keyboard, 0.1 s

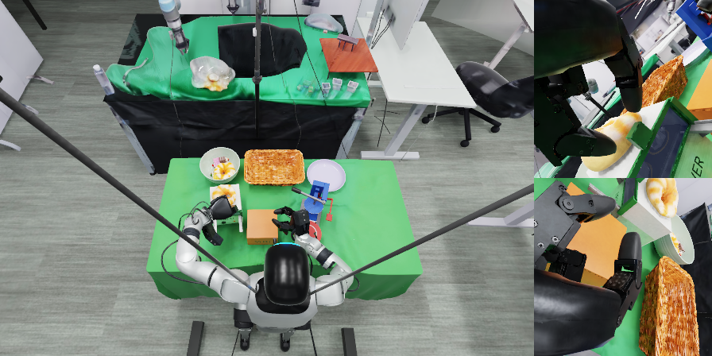R 41 1079 484, -98 -2 19, 18 22 96, 28, tips -3 69 125, 2 105 125, -40 49 63. L -168 1089 517, -10 85 52, -99 -2 -16, 36, tips -14 -64 124, -13 -110 123, -51 -47 58. Camera 1265, 1 85 53, 100 -1 0

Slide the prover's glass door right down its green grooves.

R> z6 L> r2 z6
